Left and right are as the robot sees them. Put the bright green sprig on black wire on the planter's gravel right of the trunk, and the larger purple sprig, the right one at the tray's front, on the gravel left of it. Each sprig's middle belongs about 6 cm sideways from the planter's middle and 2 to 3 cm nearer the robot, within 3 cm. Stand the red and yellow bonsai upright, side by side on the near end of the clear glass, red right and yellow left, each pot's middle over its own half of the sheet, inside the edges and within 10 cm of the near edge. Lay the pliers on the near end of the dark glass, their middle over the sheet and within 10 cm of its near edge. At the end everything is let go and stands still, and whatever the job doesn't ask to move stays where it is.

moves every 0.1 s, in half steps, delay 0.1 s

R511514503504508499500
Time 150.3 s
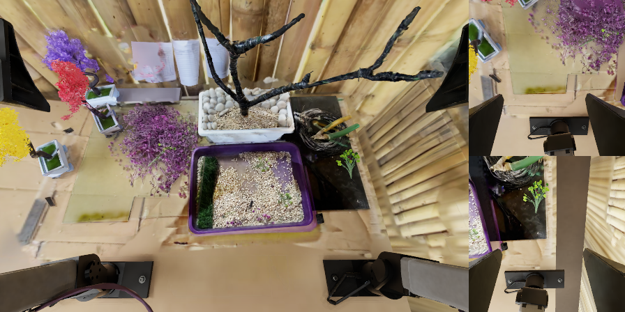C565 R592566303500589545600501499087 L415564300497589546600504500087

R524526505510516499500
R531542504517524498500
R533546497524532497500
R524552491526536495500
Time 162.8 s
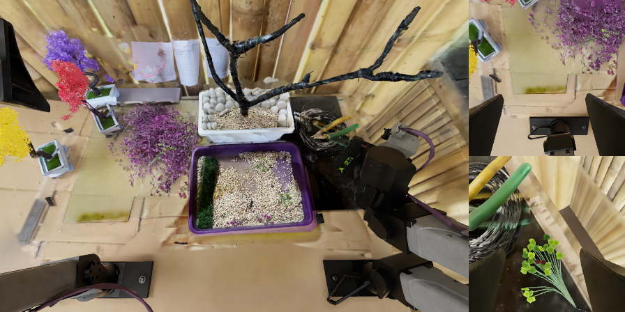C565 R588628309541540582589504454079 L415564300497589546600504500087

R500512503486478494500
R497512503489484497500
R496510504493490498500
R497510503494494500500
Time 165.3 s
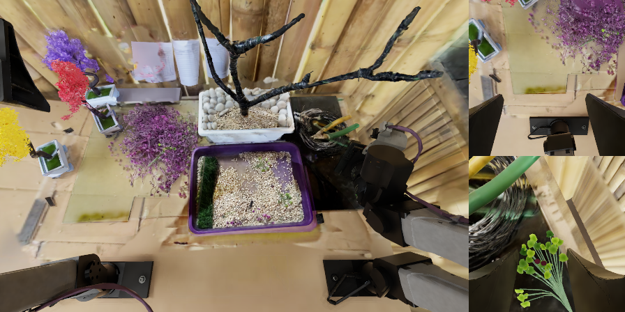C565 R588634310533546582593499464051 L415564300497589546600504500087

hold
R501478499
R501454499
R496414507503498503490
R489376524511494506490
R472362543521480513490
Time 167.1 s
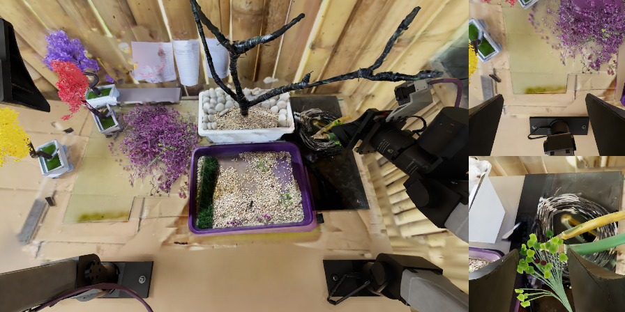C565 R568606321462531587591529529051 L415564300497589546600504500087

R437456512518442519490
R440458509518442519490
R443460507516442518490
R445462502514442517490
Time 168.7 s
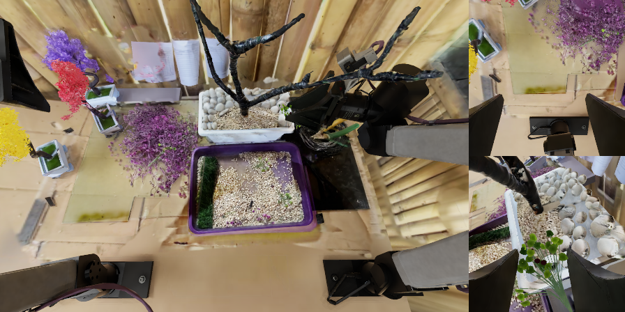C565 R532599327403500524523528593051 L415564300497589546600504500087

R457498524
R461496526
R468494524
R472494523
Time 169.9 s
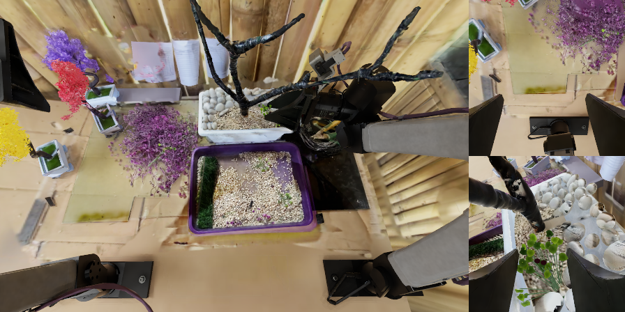C565 R521601329403500523522529593051 L415564300497589546600504500087

R490492515
R490490515
R488492514
R488492514
R488492514
R488492514
R488492514
R491494511
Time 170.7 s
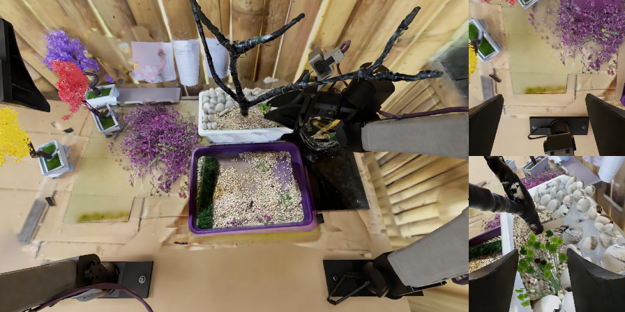C565 R520600330403500524523528593051 L415564300497589546600504500087

R496496507
R498498504
hold
hold
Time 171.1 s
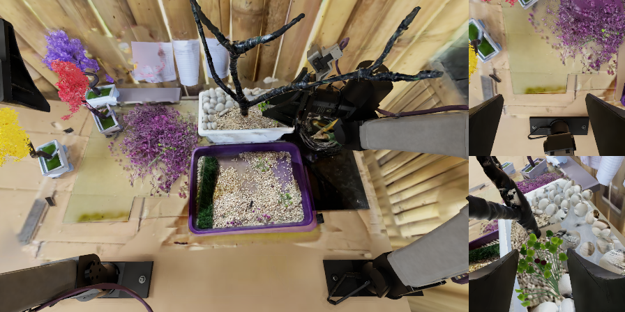C565 R520600331403500524523529593051 L415564300497589546600504500087

hold
R500500500500498500516
R500500500500498500516
R500502497499498499514
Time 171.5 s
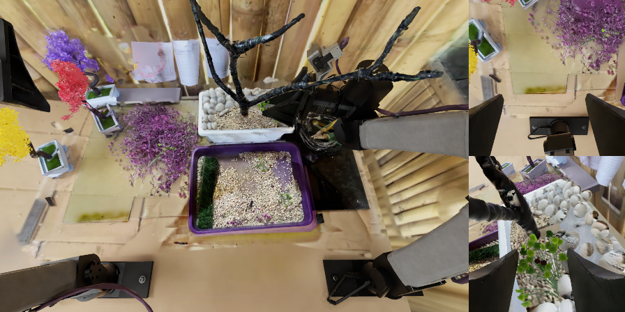C565 R520600331403500524523529593065 L415564300497589546600504500087

hold
hold
hold
hold
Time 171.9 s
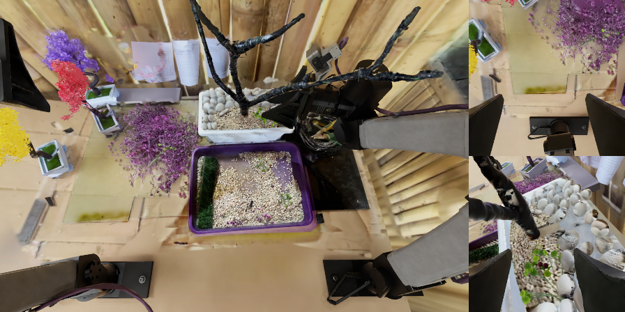C565 R520600331403500524523530593066 L415564300497589546600504500087

R520494492
R540490487
R564486481
R584484473
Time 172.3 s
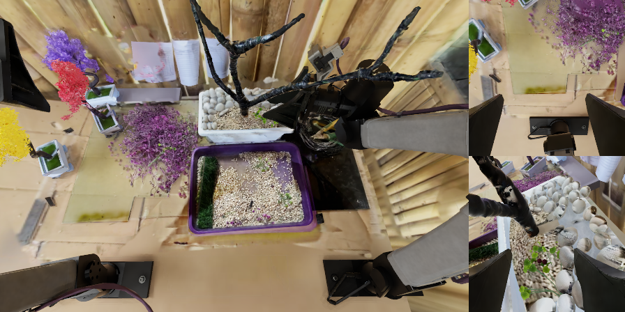C565 R522600331403501525524530592066 L415564300497589546600504500087

R570486467
R569492465494502500500
R575496468484508501500
R576496476484510501500
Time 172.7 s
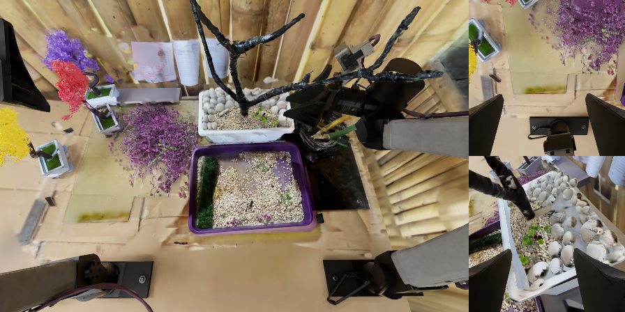C565 R534598330404501528527532591066 L415564300497589546600504500087

R567496484479516501500
R557502488472520502500
R551502496472526499500
R549504506470532498500
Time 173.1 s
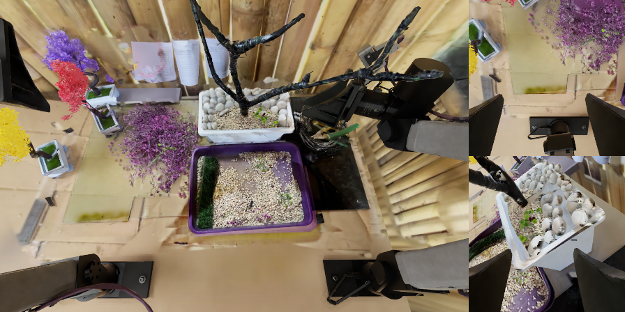C565 R546599329408507538536550579066 L415564300497589546600504500087

R546502514472534496500
R546498523475536494500
R546494528475536491505
R547488533475538491505
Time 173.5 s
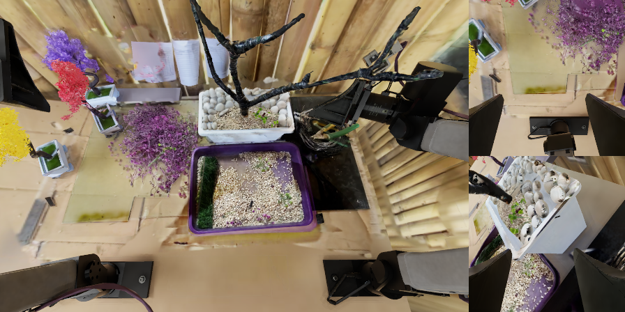C565 R552603330415519549548565558068 L415564300497589546600504500087

R547486533476538489500
R546488531475538488500
R546490528472538488500
R546488528474538486500
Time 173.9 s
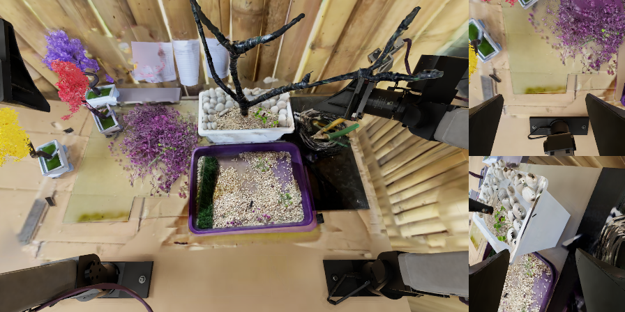C565 R556604333424533556559571538070 L415564300497589546600504500087

R547488527474538486500
R547488524474538486500
R547490521474536486500
R547492521471536486500
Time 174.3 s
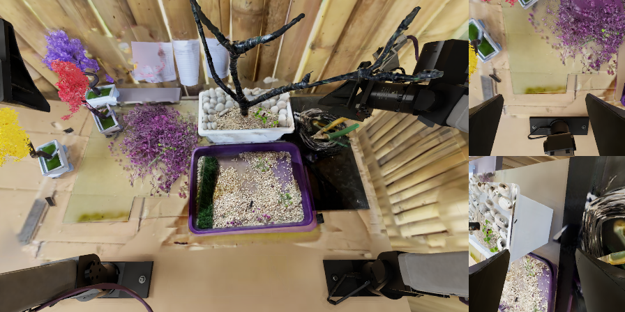C565 R561605335436550559568572513070 L415564300497589546600504500087

R546496520469536485505
R546504520467538485505
R546512517465538486500
R546516514464538485500
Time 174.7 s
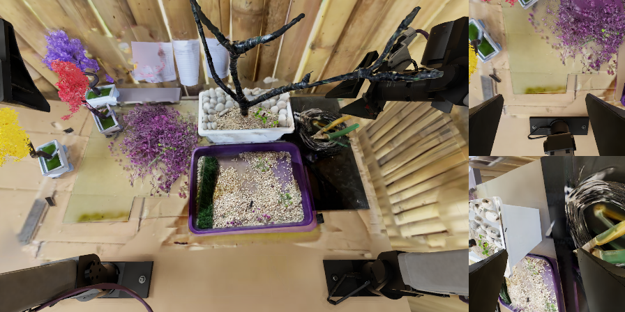C565 R567604336450565557573567487075 L415564300497589546600504500087

R545514513465538483500
R545512513467538482500
R542512510467536482500
R541514508467536482500
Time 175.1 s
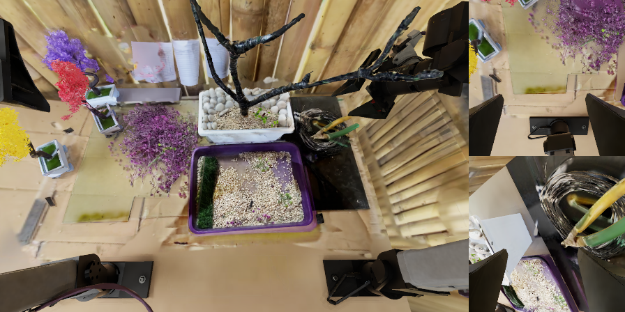C565 R573606336466580549574555461075 L415564300497589546600504500087

R539516507467536482500
R538518505467536482500
R539520504468538481500
R539522504467538479500
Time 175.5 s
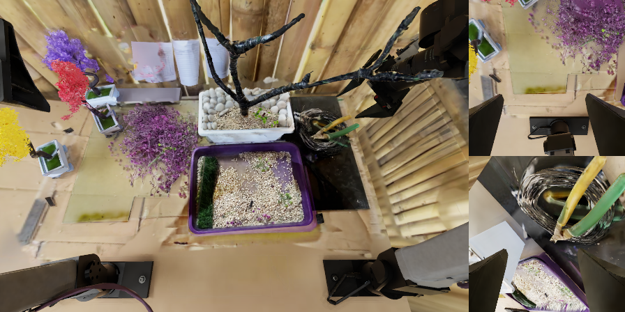C565 R578608336481592534569537438075 L415564300497589546600504500087

R540526501467538479505
R540530501468538478505
R538540500470538479500
R537546498471536478500
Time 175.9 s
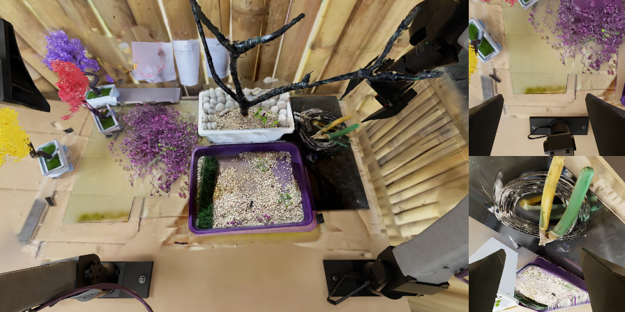C565 R583611335492598519561520423079 L415564300497589546600504500087

R528552498478528482500
R521550499488520487500
R516544499492514491500
R510534496493510493500
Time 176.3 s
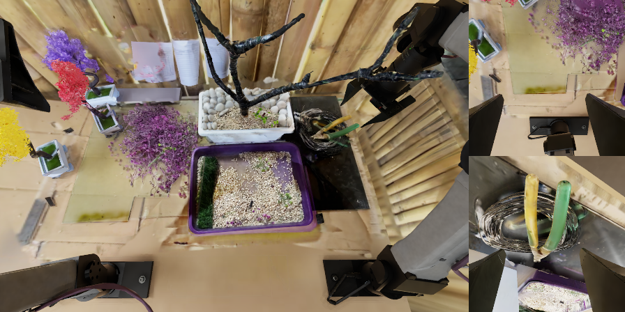C565 R586617335501600509552508415079 L415564300497589546600504500087

R509542489490506495500
R506544489492504497500
R505544487492504497500
R503542486492504497500
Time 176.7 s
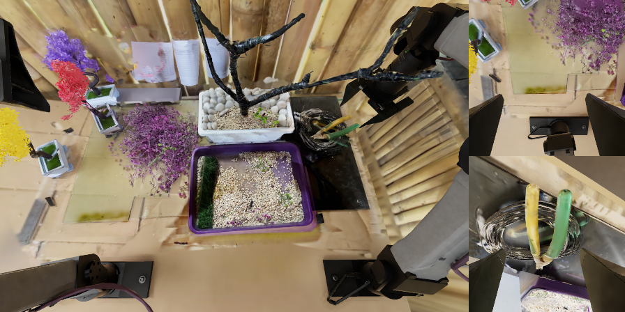C565 R587619336502600509550507414079 L415564300497589546600504500087

R505538487492504497500
R503538486492502497500
R505540487493502498500
R503536486493502498500
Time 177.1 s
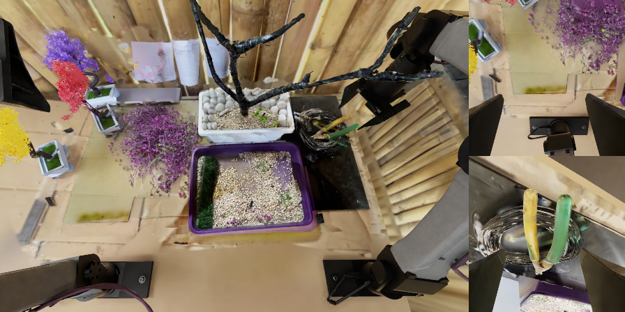C565 R587622336503600509550507414079 L415564300497589546600504500087

R503532486492502497500
R503526486493502498500
R505524487493502498500
R503524486493502498500
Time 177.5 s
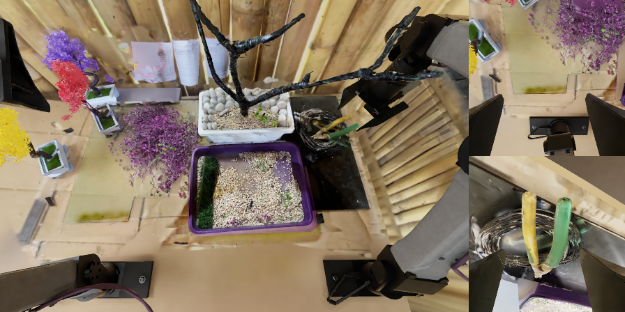C565 R587623336503600509550506414079 L415564300497589546600504500087

R503524489493502498500
R505524487493502498500
R505524487493502498500
R505522487493502498500
R502522487493502498500
R503522489494502497500
R503522489493502498500
R503522486493502498500
R503522486493502498500
R503522486493502498500
R503522486493502498500
R503522486493502498500
R503518492494502497500
R504512496
R503508497
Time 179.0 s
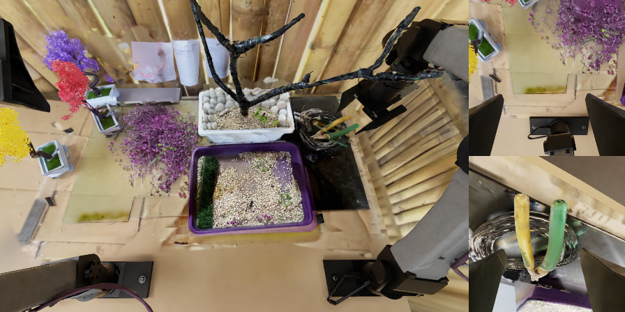C565 R587625334503600506550504413079 L415564300497589546600504500087

R501504499
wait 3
R496506498
R490510498497498500500
R489510500
R489514500
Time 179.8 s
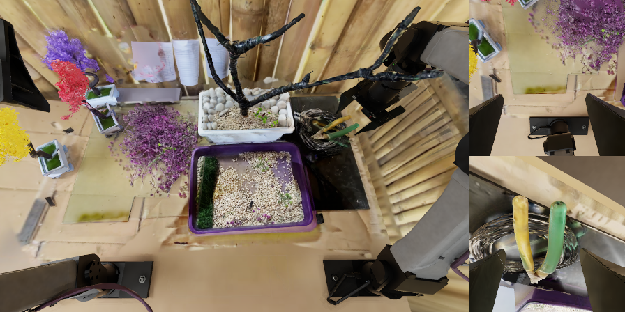C565 R586626334504600506550503413079 L415564300497589546600504500087

R489514500497498500500
R492512500
R493514498496500501500
R497516500
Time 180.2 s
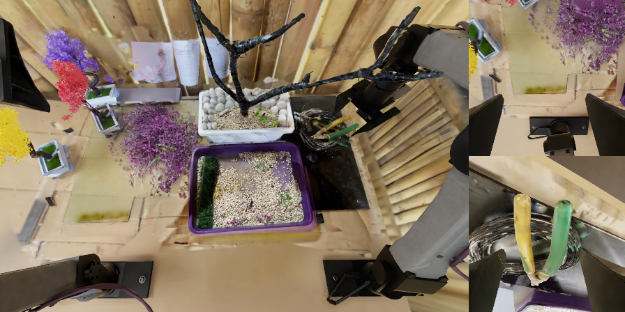C565 R585628334504600504551502414079 L415564300497589546600504500087

R497516500
R497516500497500500500
R497516500
R497516500496500501500
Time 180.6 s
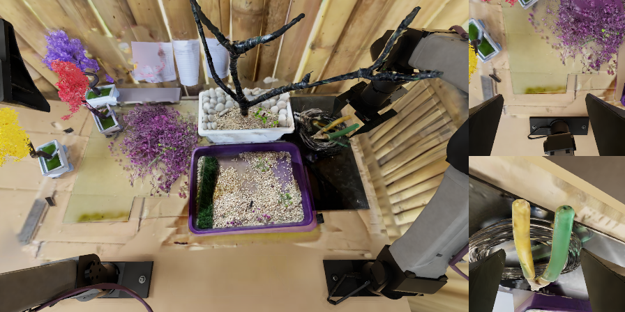C565 R585631334504600502550500414079 L415564300497589546600504500087

R497516500
R499516501496500501500
R500520500
R500500500500500500500
hold
R500498500
R501496499
R501494499
R501494499
R501492499
R501490499
R503488500
R501486501
R503484503
R503484503
R503484503503500500460
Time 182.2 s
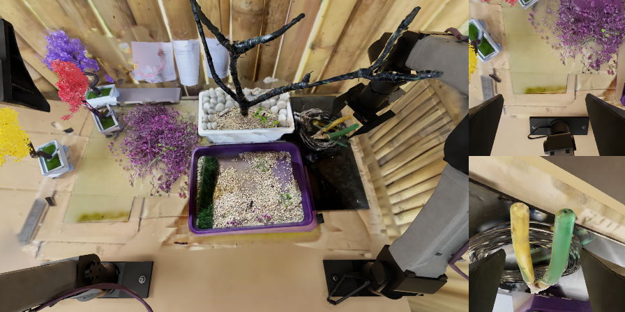C565 R585632334503600502550500414079 L415564300497589546600504500087

R503484503503500500460
R503484503503500500460
R503484503503500500460
R503486503503500500460
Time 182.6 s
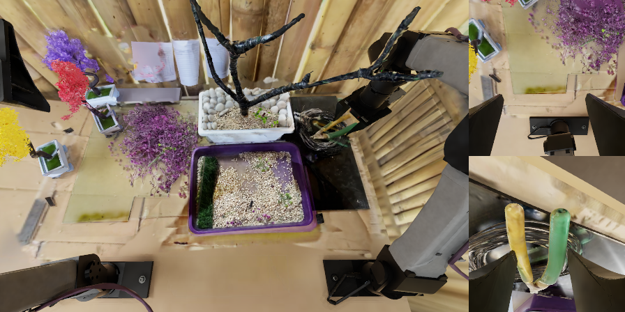C565 R585632334503600501550499414053 L415564300497589546600504500087

R504486504503500500460
R503486506
R503486506
R503486506
R503486506
R503486506
R503486506
R500486508
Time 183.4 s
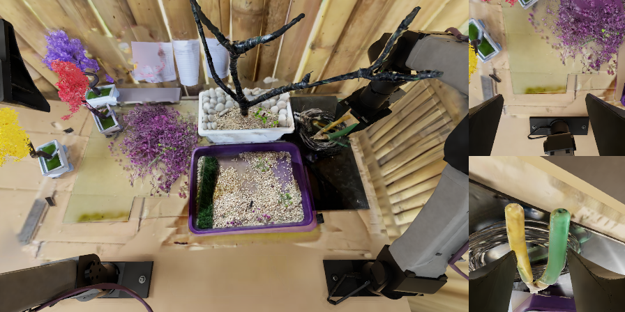C565 R585632333504600501550499414053 L415564300497589546600504500087

R500486508
R500488506
R500490506
R498492504
